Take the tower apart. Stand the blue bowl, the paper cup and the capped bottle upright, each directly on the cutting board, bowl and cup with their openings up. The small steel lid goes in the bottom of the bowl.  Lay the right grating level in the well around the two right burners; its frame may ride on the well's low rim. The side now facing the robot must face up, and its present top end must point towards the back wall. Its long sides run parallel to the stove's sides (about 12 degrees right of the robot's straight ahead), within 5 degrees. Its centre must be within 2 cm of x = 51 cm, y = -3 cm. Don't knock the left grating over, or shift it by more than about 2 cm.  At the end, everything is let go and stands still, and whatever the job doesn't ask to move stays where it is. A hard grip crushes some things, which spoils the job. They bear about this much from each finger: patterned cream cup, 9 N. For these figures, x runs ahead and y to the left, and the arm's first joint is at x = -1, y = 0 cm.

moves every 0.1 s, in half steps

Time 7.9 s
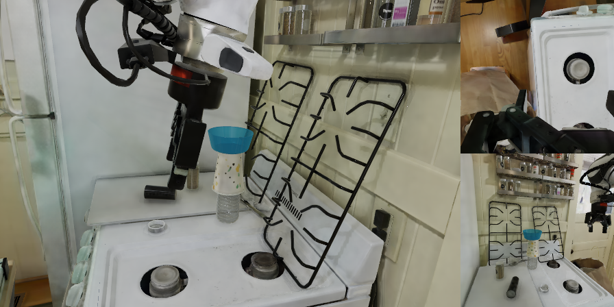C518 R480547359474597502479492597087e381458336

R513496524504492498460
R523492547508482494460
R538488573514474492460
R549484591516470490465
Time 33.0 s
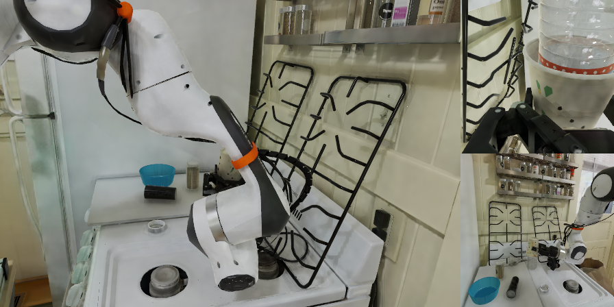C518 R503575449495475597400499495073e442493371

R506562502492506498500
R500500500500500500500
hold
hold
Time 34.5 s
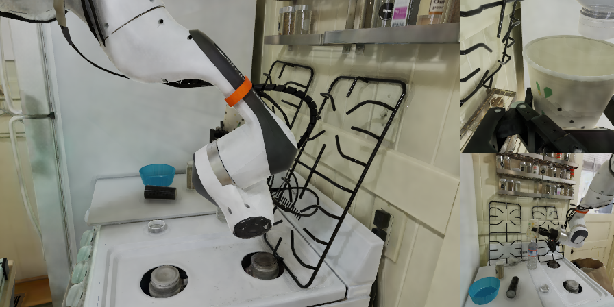C518 R505544450492473596400501492073e430478365

R484454492494506502500
R486484492494506502500
R488500494494504502500
R490506494496504502500
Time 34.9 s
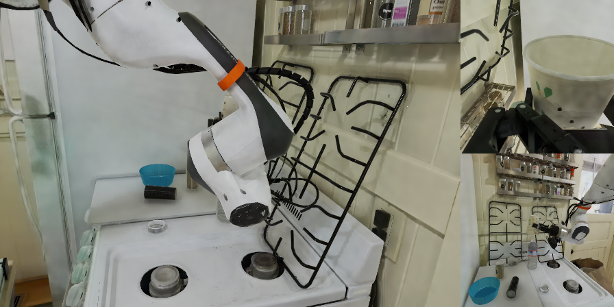C518 R504540449493473596400500493073e426475363

R492504496496504502500
R494500496496504502500
R494498496
R496494498
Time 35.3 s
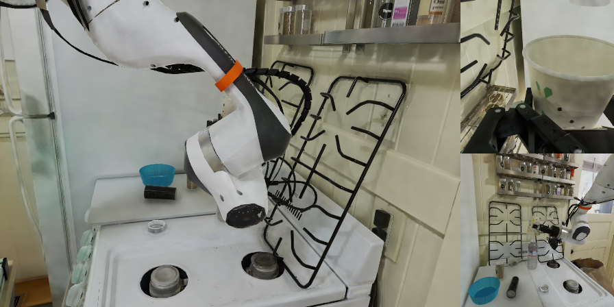C518 R503541449494474596400499494073e426474363

R496492498
R498496500
hold
hold
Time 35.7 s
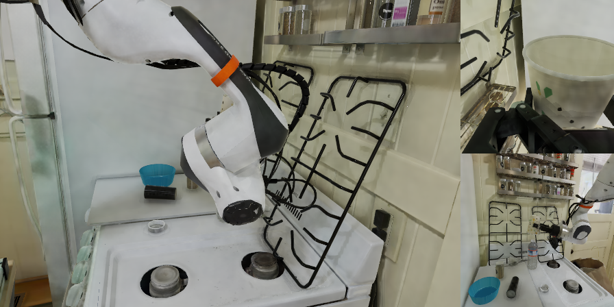C518 R503539448495475597400499495073e424473362

R500504502
hold
hold
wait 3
R504502500499492526500
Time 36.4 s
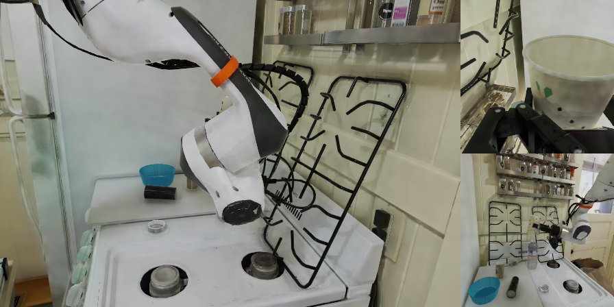C518 R502540449495475597400498494073e424473362

R504502500498484554500
R504502500495474592500
R504502500493468620500
R504500500494464632500
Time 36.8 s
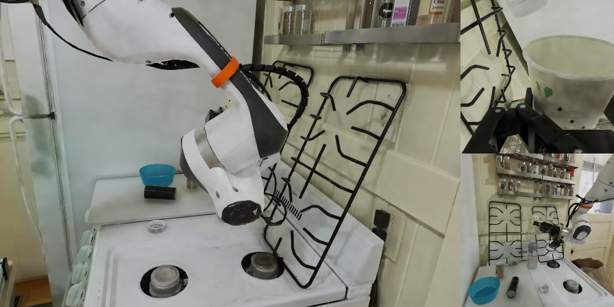C518 R502540449495475597413453483073e424473361

R504498500497472602500
R504498498495472606500
R504498498495468620500
R504498498494464632500
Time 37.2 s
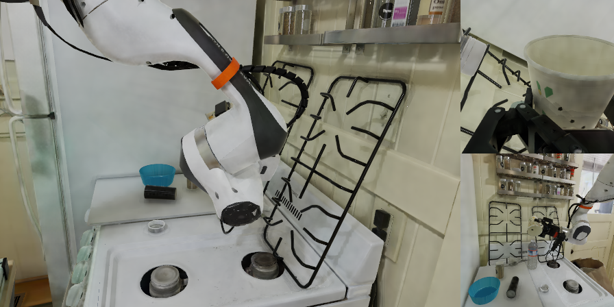C518 R502540449494474596458413474073e425473361

R504496498497472600500
R504496498495472606500
R504496498493468620500
R502496500494466626500
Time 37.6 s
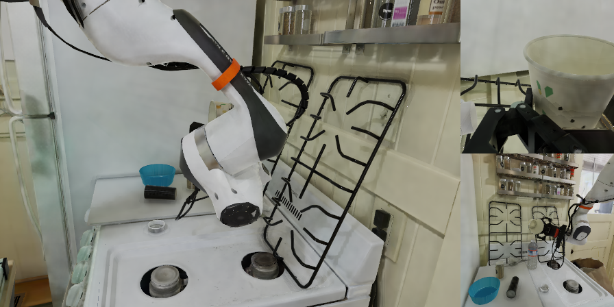C518 R503540449494474596516405475073e425473360

R502494498496466624500
R472494499491476594500
R444496500484484568500
R418500498479488549500
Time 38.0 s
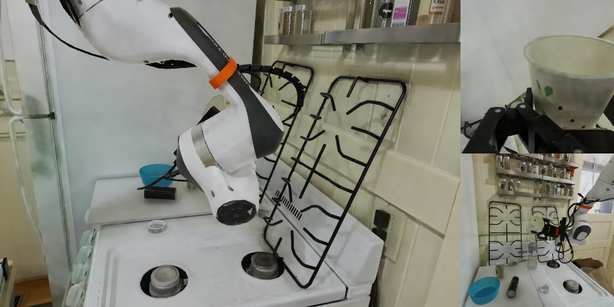C518 R500541449494477597561422485073e423471359

R400500497477490541500
R406498495481494535500
R404506495481494533500
R404516495481494533500
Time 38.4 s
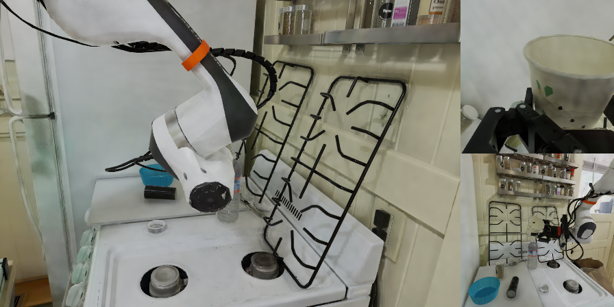C518 R489543450492485599572431495073e415466356

R408522495481494531500
R410528497481494531500
R410534497481494531500
R410538497481494531500
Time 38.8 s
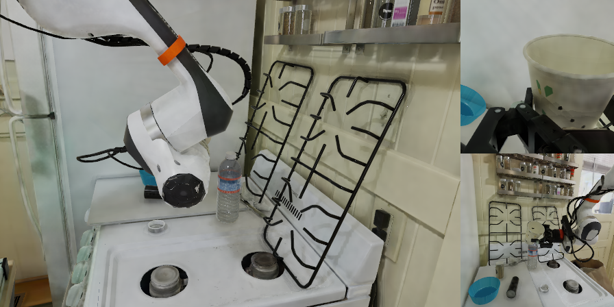C518 R474550450490495599582443506073e407463353

R412544497483494531500
R414548496483494529500
R418550498483496529500
R442532498489498522500
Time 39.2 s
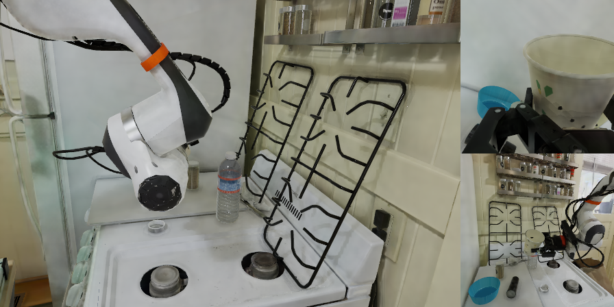C518 R462559450486503599588455514073e404462352

R442532500489496522500
R440536500487496522500
R432544500485496526500
R446530502489496520500
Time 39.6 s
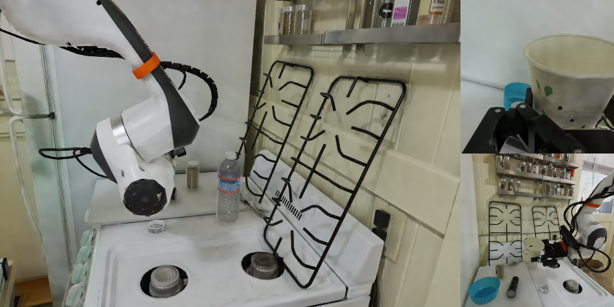C518 R455565450484508598592464518073e403462353

R444532502489496520500
R440538502487496522500
R432548502485496526500
R446534504489496520500
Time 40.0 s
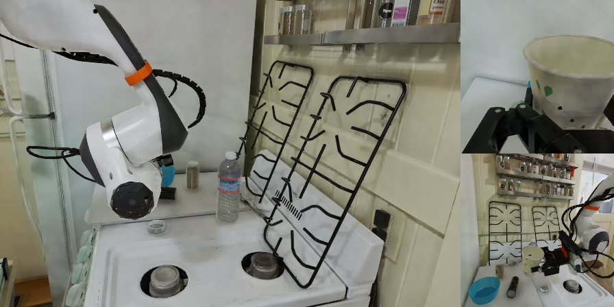C518 R445573450479514597594475524073e403462354

R446538504489496522500
R444546506487498524500
R436558506485496528500
R450544507489498522500
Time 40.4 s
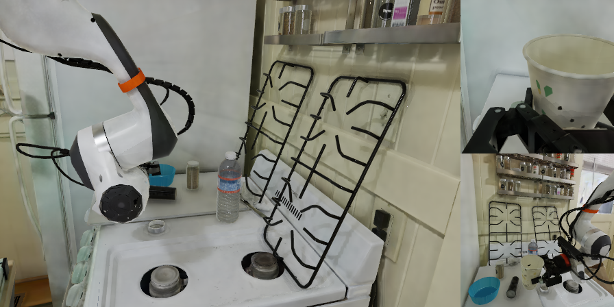C518 R437579449475518595595485527073e402462356

R460554509491500520500
R472558509492500516500
R476562511494502516500
R480558511494502514500
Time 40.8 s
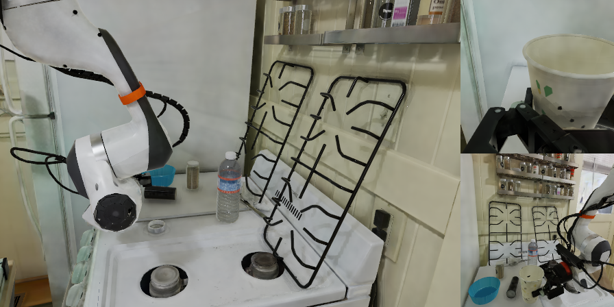C518 R430588449471522593595494531073e406464360

R490552514498504512500
R501542518500504508500
R509534520504506504500
R511528522504506502500
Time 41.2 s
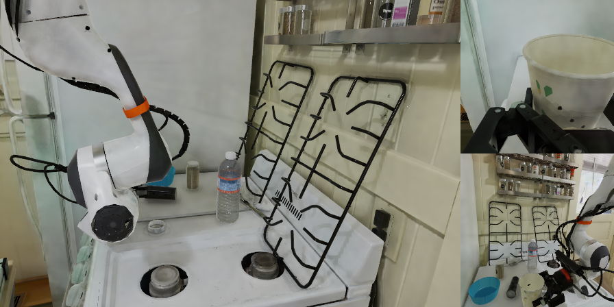C518 R428594448470524592595498531073e410466363

R511524522506506502500
R511520522506504502500
R511518520506504502500
R511518520506504504500
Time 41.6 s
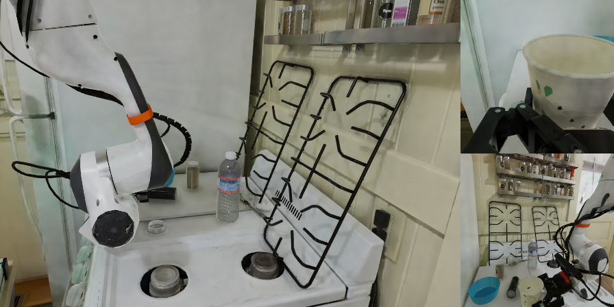C518 R428598448470525592595498531073e413468366

R509512520508504504500
R509506520508504504500
R511506518506506502500
R510504516506506502500
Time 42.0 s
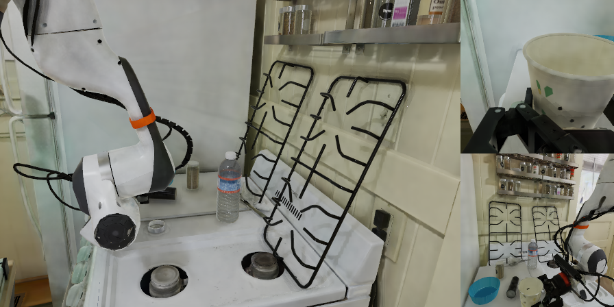C518 R428598449470524592595498532073e414469367

R510504516506506502500
R510504516506506502500
R506504514504504502500
R504504510
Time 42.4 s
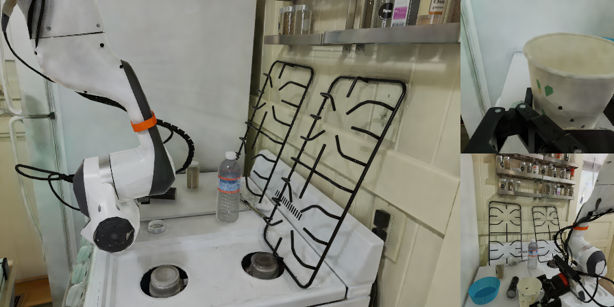C518 R429599450471522593595498530073e415470368

R504504504
R504502500
R502502498
R502502496
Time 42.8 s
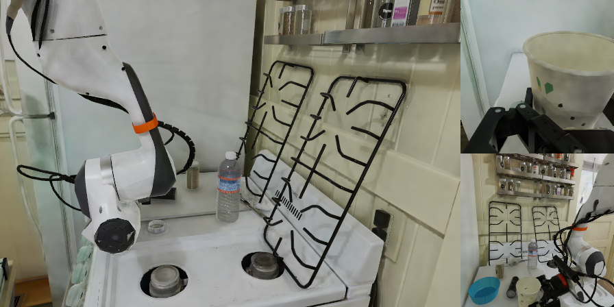C518 R429599451472521594596498529073e416471369

hold
R502496498
R500494500
R500494500
R498494500
R498494500
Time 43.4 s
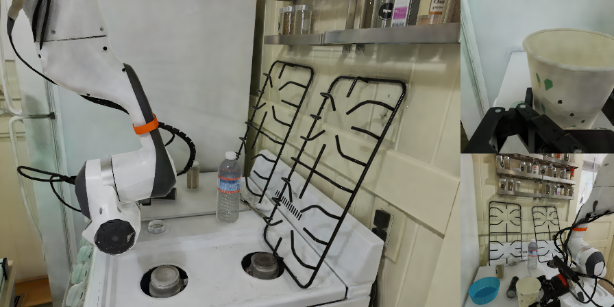C518 R429600451472521594596498529073e416471369

R498494502500500500514
R498492506500500500514
R507488478500500500511
R517482450
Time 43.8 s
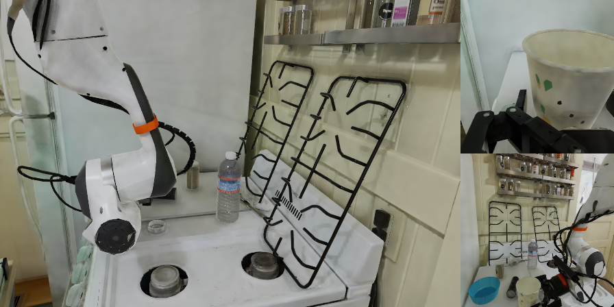C518 R429600451472521594596498529087e416471369

R532476425
R539468409
R541464411502502502500
R554462432502504504500
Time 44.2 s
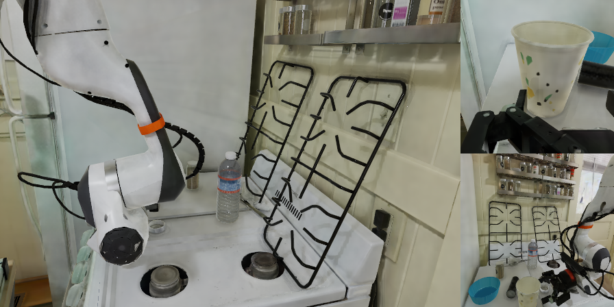C518 R438598440474523594596496528087e417470364

R563462454500506506500
R571464470498506506500
R556468482498502506500
R562472486498502506500
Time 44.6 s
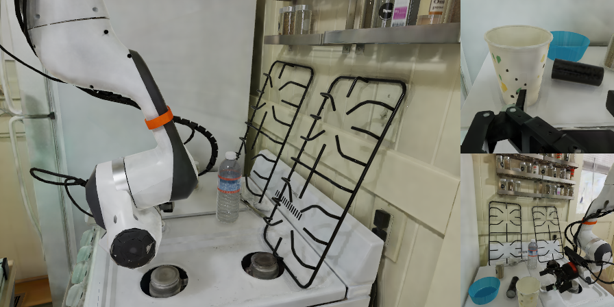C518 R449595436478523595597497523087e417468360

R570476486496502504500
R582478484496504504500
R570484484496502504500
R574488482494504504500
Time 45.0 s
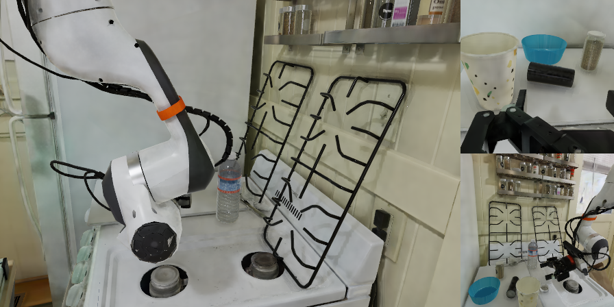C518 R460591435482523596598496520087e418468359

R576494484494504506500
R586496484492504506500
R572502484492502506500
R576504484492502504500
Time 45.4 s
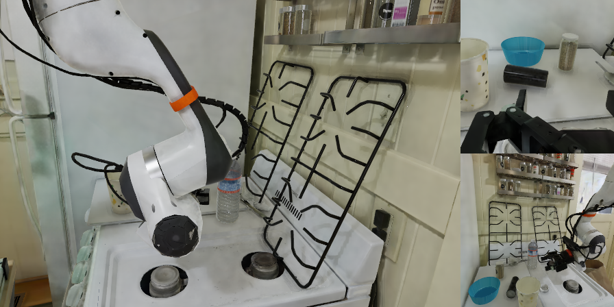C518 R472587434485524596599497516087e419469358

R580506484492502504500
R588506483492504506500
R574510484492502506500
R576510484492502506500
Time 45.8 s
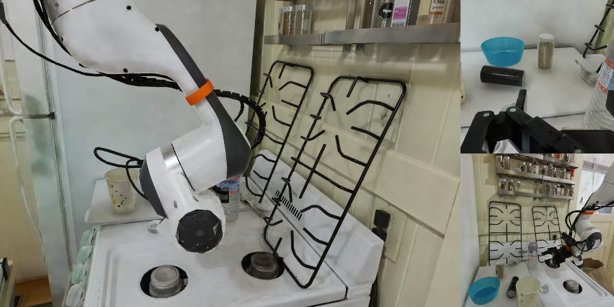C518 R484585433489525596599497512087e421470358

R578510484490502506500
R580510484490504506500
R574510484490504504500
R550514487492500504500
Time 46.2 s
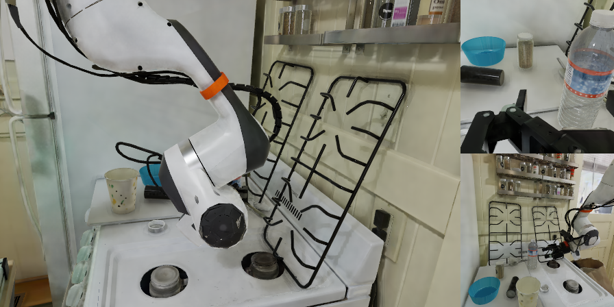C518 R495583432492527596600497509087e424472359

R540516487494500506500
R536518487494500506500
R534518487494500506500
R532516487494500506500
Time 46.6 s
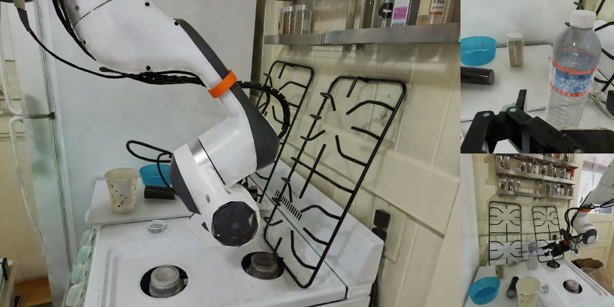C518 R500583432494527596600497507087e426473359

R528516487494498506500
R526516487494498506500
R524516487494498506500
R522516487494498504500
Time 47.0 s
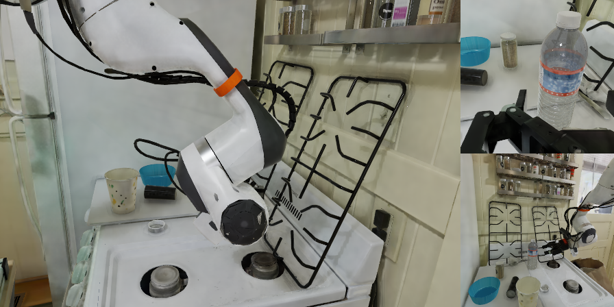C518 R503582431494528596600498506087e427474360

R520516487494498504500
R514518488494498506500
R508520488494498506500
R504520488494498506500
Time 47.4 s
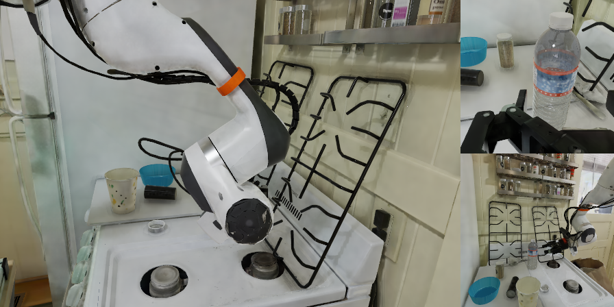C518 R505582431495528596600498506087e427474360

R502520488494498506500
R502520488494498504500
R502520488494498504500
R502516490496498504500
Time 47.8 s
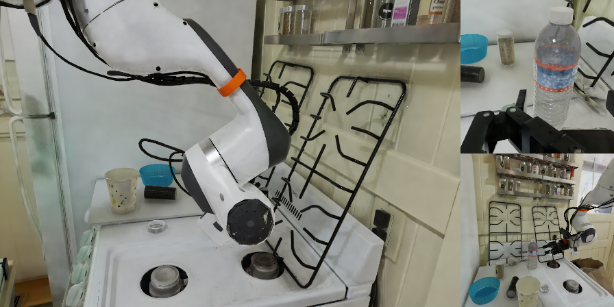C518 R505583430494529595600499506087e428475360

R502510496
R500506500
R498500504
R498498504
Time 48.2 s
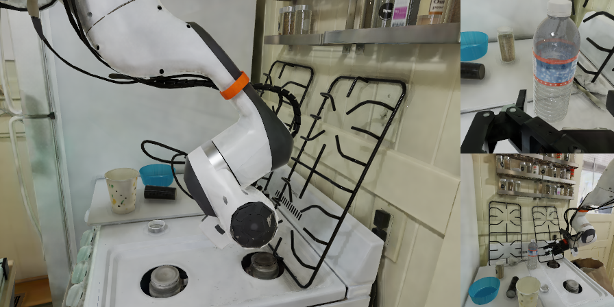C518 R506584430494530595600500507087e429475360

R498498502
hold
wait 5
R493500520
R489500542
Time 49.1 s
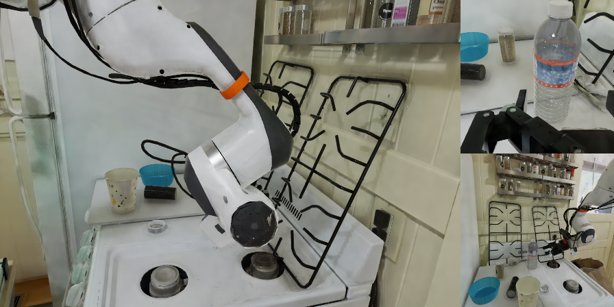C518 R506584430493530595600500507087e429475360

R486502566
R488502584
R495500590
R499500588
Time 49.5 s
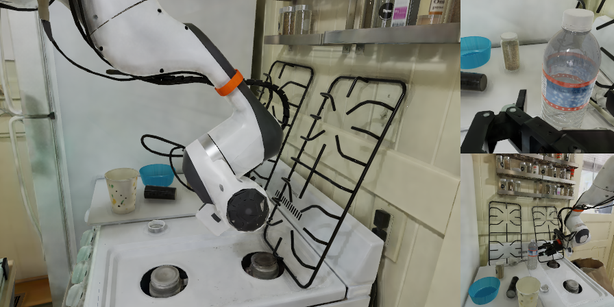C518 R502584440491530595600500509087e428476362

R504502576
R508504564
R511506544
R513506528
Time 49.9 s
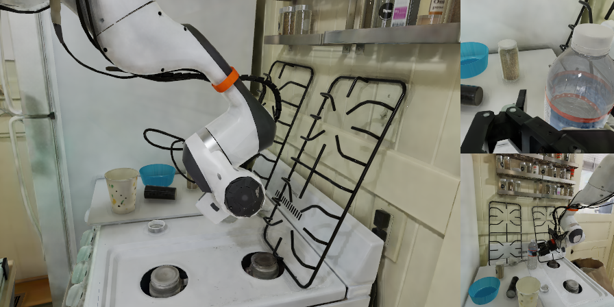C518 R501584450491530595600500510087e427476366

R514504516
R514504512500506500500
R512502510500506500460
R512502508500506500460
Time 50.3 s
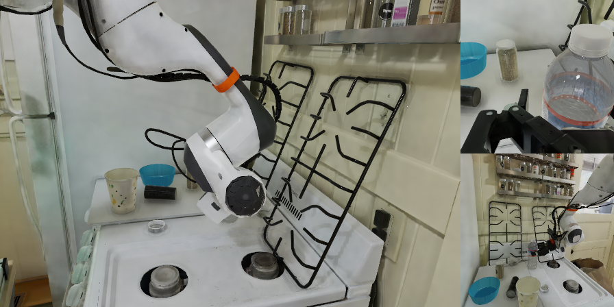C518 R501584451491530595600500509079e427477366

R510504506502506500460
R508504504502506500460
R506506502500504500460
R504506500500504500460
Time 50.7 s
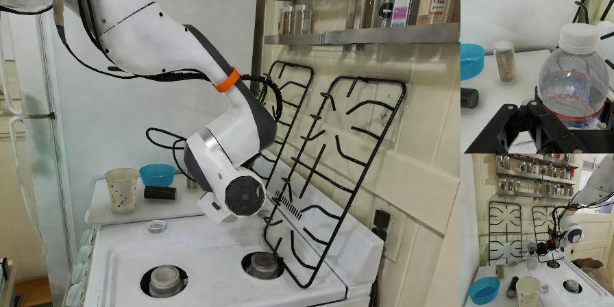C518 R502584451492530595600500508056e427477366

R504492500500502500460
R504478500500502500460
R504460500500502500460
R502440500
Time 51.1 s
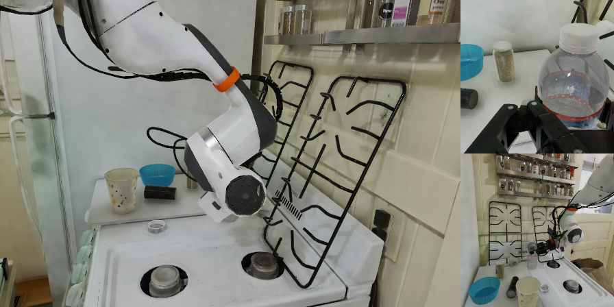C518 R503583451493530595600500508056e427476366

R500442500
R496448498
R494462496
R492472494
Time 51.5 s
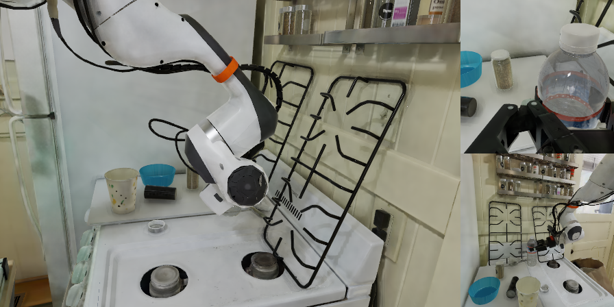C518 R504579452493530595600500507056e426475365

R490478494
R490478494
R490480496
R490482496
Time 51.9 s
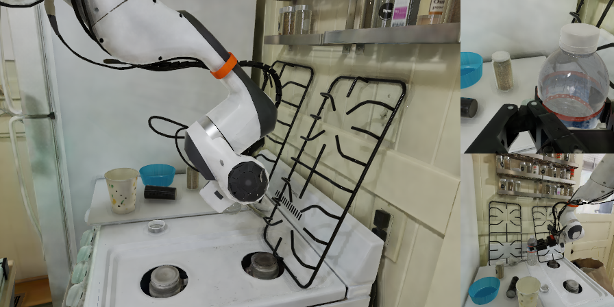C518 R504577451493530595600500507056e425474365

R490488496
R494496496
R496502496
R500504498
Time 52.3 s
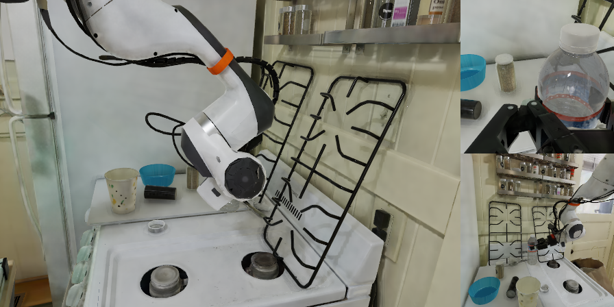C518 R502576451493530595600500507056e423473364

R502504500
R504502502
R504502502
R504502502
R504502502
R504502502
R504502502
R504502502
R504502502
R504502502
R504502502
R504502502
R504502502
R504502502
R502502502
hold
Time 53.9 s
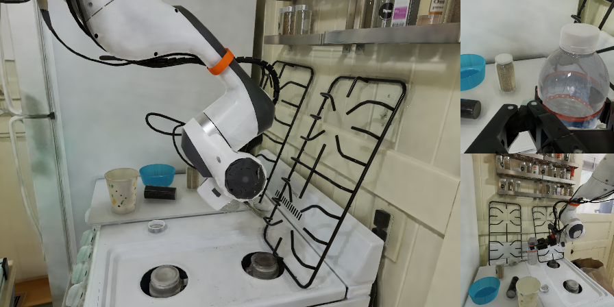C518 R503576451493530595600500507056e423473364

hold
hold
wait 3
R483498519500494500490
R467496535502488500490
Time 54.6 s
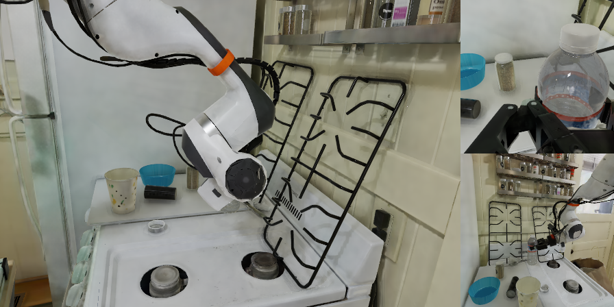C518 R502576452492530595600500508056e423473365

R446494556502480500490
R434494568502476500490
R434496566500476502490
R442502560500476502490
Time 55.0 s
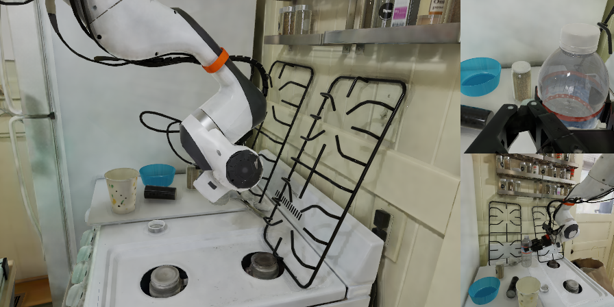C518 R494576461483530594598499519056e423474367

R449506549500480502490
R461508539502484504490
R467510533502486504490
R475508523502488504490
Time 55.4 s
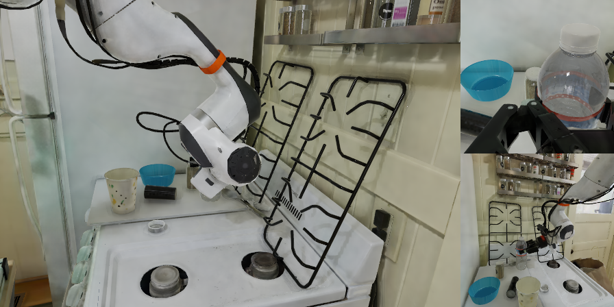C518 R488577466476530592597498526056e423475369

R482512515500492504490
R490514508500494504490
R492516506
R492516504
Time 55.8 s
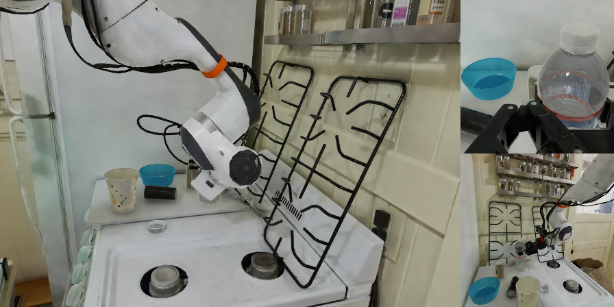C518 R487579468474530592596499528056e424477371

R492518504
R492518504
R492510504
R492504504
